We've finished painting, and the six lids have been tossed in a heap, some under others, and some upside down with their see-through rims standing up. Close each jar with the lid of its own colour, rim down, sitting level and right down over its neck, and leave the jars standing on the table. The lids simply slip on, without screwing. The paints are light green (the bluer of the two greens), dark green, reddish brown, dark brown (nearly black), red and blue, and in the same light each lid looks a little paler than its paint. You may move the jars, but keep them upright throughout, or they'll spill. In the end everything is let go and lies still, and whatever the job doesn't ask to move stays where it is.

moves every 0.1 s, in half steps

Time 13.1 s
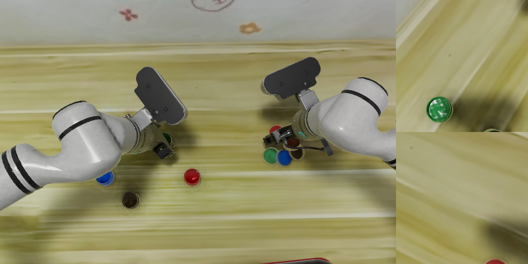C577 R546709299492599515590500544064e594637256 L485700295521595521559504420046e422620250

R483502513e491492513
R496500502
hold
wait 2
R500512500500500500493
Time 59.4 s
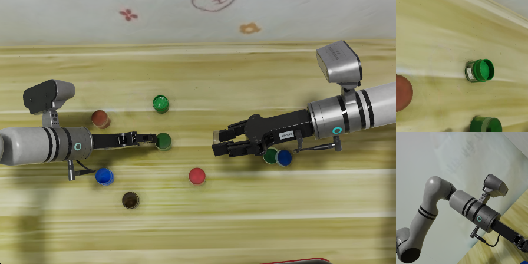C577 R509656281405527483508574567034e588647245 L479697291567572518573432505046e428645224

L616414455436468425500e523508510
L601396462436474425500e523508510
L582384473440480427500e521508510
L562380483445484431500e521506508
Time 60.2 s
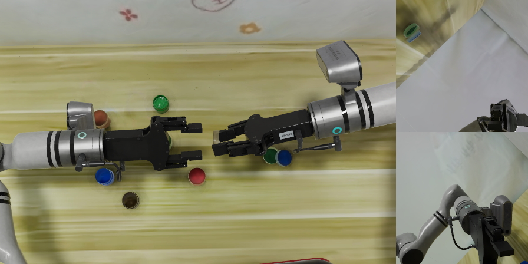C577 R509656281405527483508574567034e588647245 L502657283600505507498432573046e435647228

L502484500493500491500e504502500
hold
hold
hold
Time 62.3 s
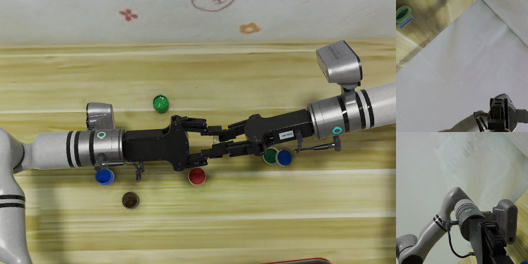C577 R509656281405526483508574567034e588647245 L510655282600502506497432574035e436648226

L498502504500498500493
L498502504500498500493
L496502502500498502493
L496502502
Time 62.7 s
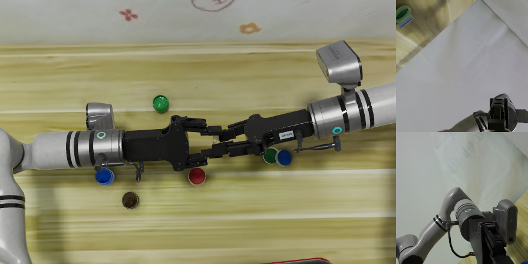C577 R509656281405526483508574567034e588647245 L510655282600502506497432574035e436648226

L498504504
L498504504
L498504504
L498504504
L498502504
L498502504
L498502504
L498504504
L498504504
L498502502
L498502502
R500500500500500500514 L498502504
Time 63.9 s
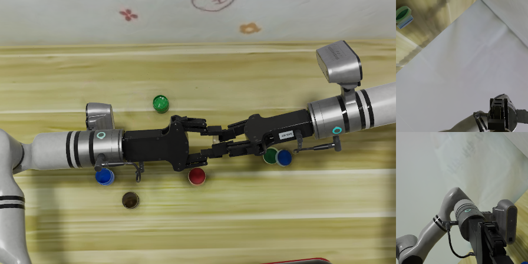C577 R509656281405526483508574567035e588647245 L510655282600502506497432574035e436648226

R500500500500500500513 L498502504
R500500500500500500509
hold
hold
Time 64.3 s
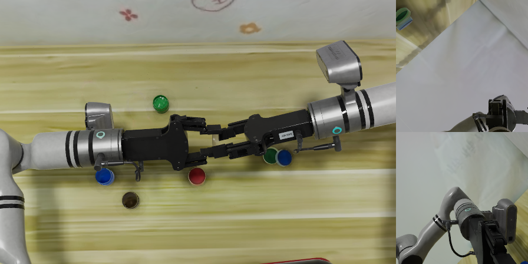C577 R509656281405526483508574567045e588647245 L510655283600502507497432574035e436648226

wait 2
R504498500 L496502500
R506498500 L492502499
R508498501 L490500499
R510498499 L492500499
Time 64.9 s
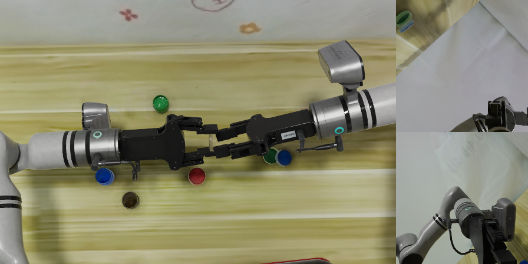C577 R510656281405526483508574567045e589647245 L508656283600503507496432574035e435648226

R510498499 L492500499
R510498501e520492500 L492500497
R510498501e522492502 L492498497e482492503
R512500503 L492498499e480490502
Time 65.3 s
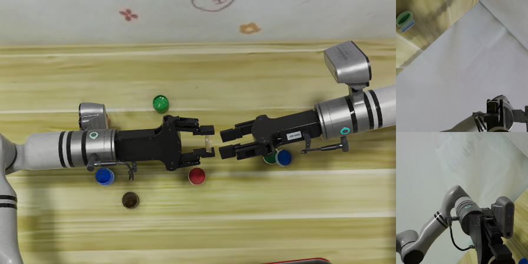C577 R512656281405526483508574567045e591646245 L507656283600502507497432573035e433647226

R508498503 L490500501
L496500500
hold
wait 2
L505514486498508506490e498496506
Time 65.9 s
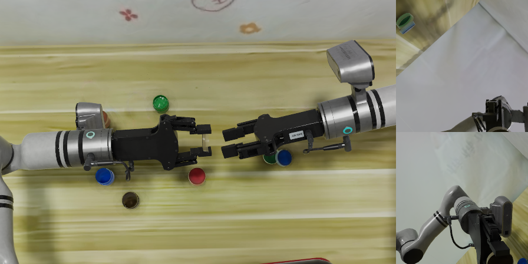C577 R512656281405526483508574567045e592646245 L506656282600503506498433574035e432646227

L516550457494524528490e490486519
L514596423491540555490e481476533
L484632404496550580490e474464544
L431652412498552598490e472452554
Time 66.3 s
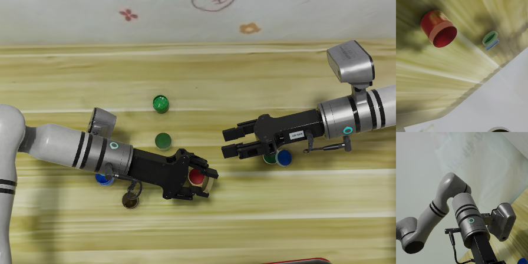C577 R512655281405526483508574567045e592646245 L505679266586546477547449572035e428641233

L378648440505546607490e473444558
L343620481516536606490e476442552
L334580517523526592490e482446545
L361542535524520570490e487456535
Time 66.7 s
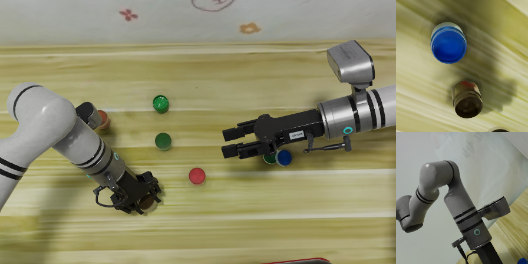C577 R512655281405526483508574567045e592646245 L474702262528591470584492554035e424630242

L411518531517512541490e494470522
L466504517507506517490e499486510
L492498505
hold
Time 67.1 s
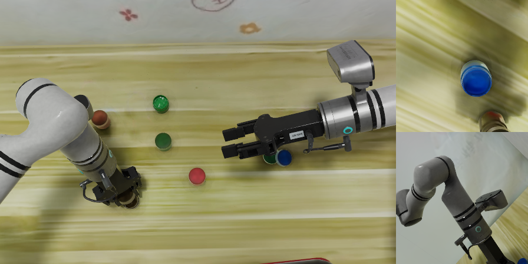C577 R512655281405526483508574567045e592646245 L467703265515595473586500550035e423627245

hold
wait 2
L500508500500500500505
L500516500
L500518500
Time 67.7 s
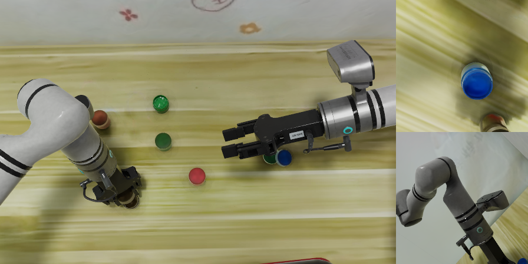C577 R512655281405526483508574567045e592646245 L466704265515595474587501550035e423628245

L502516498
L504510494
L507506491
L507504489506500502500
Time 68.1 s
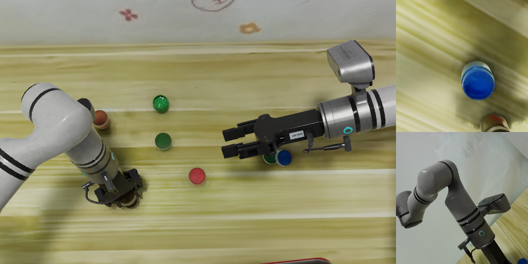C577 R512655281405526483508574567045e592646245 L467706264514596474586501550035e423629244

L507504489513500507500
L505506490521500512500
L505506492527500514500
L505506492531502517500
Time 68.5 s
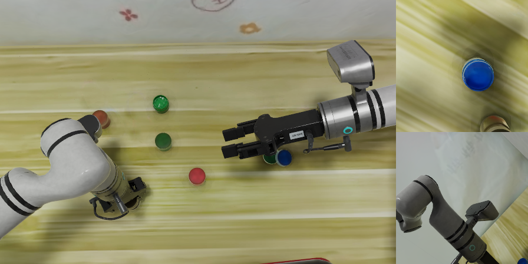C577 R512655281405526483508574567045e592646245 L468707263504599491586501551035e422632240

L505506490531502517500
L507508493529502516500
L507510493529502516500
L506508495517502509500
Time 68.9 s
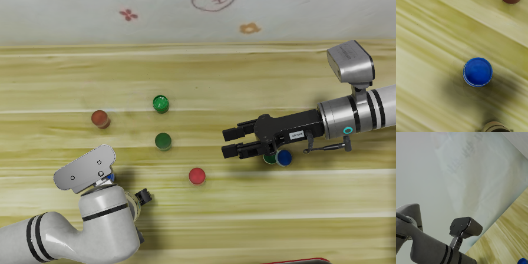C577 R512655281405526483508574567045e592646245 L469708261492599511586501551035e425636238

L506506495
L502502500500500500514
L502502498500500500512
L500502498500500500508
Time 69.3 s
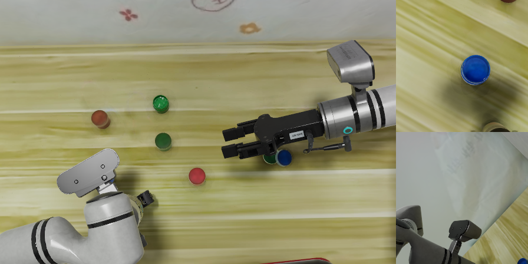C577 R512655281405526483508574567045e592646245 L469709261492599513586501550045e426636238

hold
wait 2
L502470498
L502440500
L502458504
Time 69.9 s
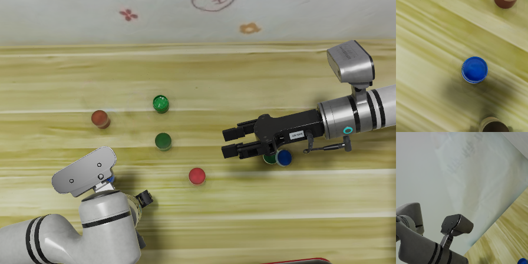C577 R512655281405526483508574567045e592646245 L469702261492599512586501551046e427635239

L498488502
hold
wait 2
R502510496498500496500e500500500
R511534489499498484500e504500498
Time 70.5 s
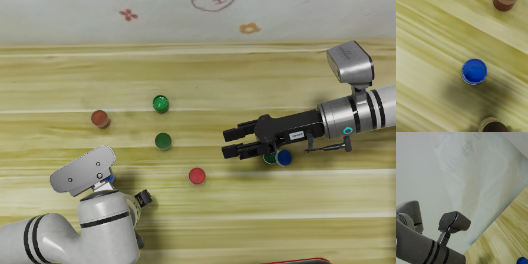C577 R513657281406529482510574567045e592646244 L469702261492599512586501551046e427635240

R526564480499496468500e508498495
R546590476500498454500e513498491
R568608475501500444500e517500487
R590616479501502436500e519498486
